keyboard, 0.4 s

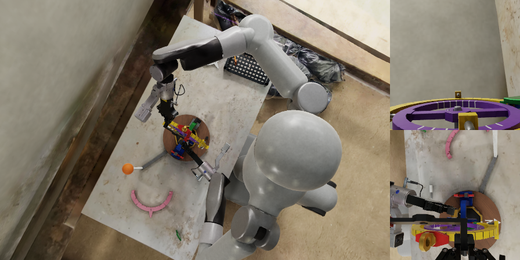R -110 1055 182, -4 84 -54, -81 29 51, 9. L -64 1232 104, -68 0 73, -1 100 -1, 18. Camera 1434, 0 99 13, 100 0 0

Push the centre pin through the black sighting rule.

R> x9 L> d3 w5 x18
